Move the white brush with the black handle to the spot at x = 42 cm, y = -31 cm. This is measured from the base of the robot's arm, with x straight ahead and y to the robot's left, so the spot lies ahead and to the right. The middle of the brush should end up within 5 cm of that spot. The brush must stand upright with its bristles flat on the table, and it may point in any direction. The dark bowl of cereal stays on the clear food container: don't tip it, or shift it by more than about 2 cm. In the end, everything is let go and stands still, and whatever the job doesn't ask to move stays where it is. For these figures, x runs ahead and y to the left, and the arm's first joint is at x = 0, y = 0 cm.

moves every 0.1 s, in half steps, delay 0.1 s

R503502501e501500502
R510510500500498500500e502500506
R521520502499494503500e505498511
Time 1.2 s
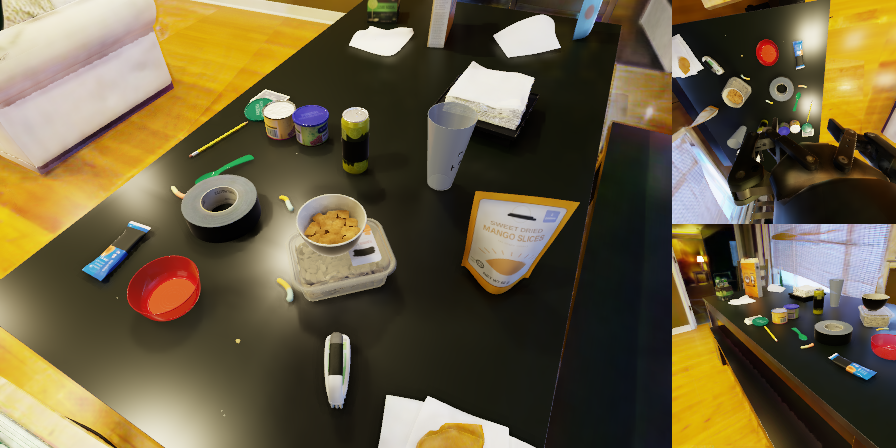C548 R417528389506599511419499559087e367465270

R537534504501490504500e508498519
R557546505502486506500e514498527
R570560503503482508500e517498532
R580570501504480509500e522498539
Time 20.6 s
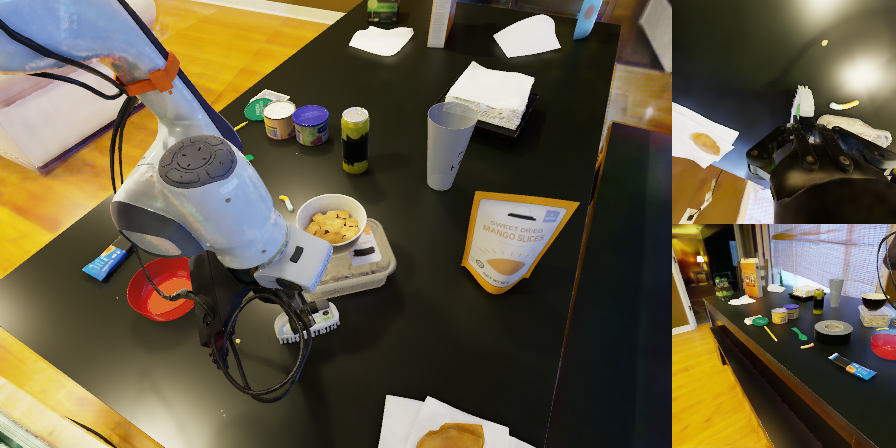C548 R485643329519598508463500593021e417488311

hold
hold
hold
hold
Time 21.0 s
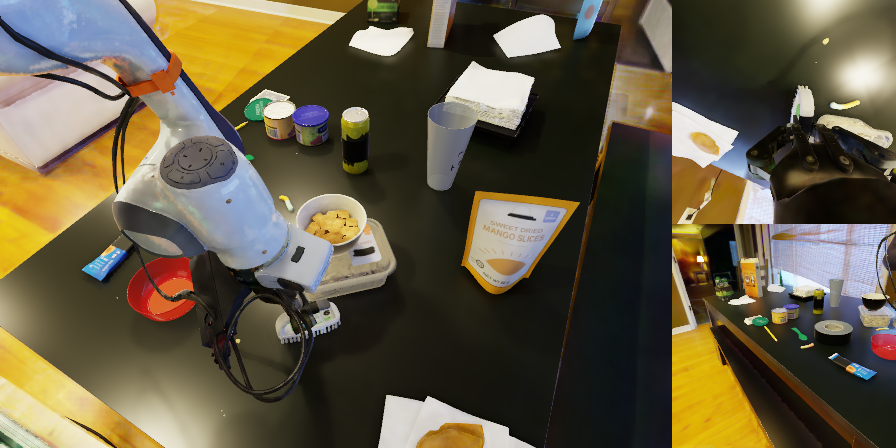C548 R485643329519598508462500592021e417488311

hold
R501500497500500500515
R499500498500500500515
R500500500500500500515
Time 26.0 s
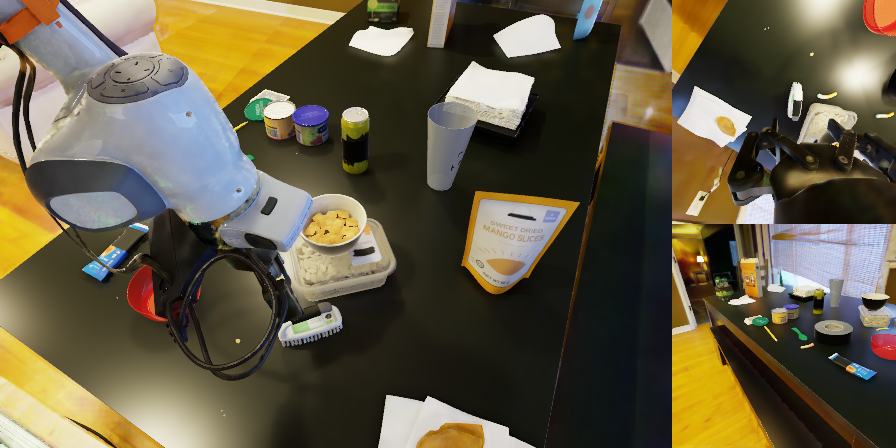C548 R481620326519598508462500592087e397473301

done
